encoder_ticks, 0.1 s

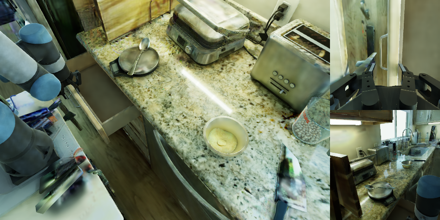R joints -165 -81 158 -167 -90 -75, 213 194 -52, 0 0 -100, 100 0 0, 40. Camera 185 -464 620, 35 43 -83, 78 -63 0
169,1129,3845,145,1022,1192,40

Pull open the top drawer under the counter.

176,1116,3858,146,1023,1198,40
